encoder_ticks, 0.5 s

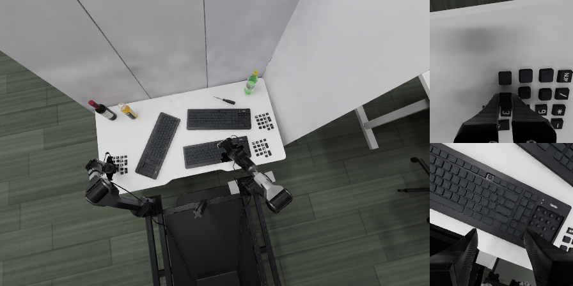R joints 27 68 -38 -4 52 5, 206 -214 140, 26 12 -96, 40 -91 0, 58. L joints 36 108 -57 -2 42 -47, 251 497 25, 0 0 -100, 100 -6 0, 15. Camera 49 -102 1230, 20 -4 -98, -19 -98 0
2355,2822,1611,2005,2635,2110,58,2456,3273,1403,2029,2528,1517,15

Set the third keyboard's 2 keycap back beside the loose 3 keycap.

2355,2822,1611,2005,2635,2110,59,2456,3287,1411,2029,2506,1523,9
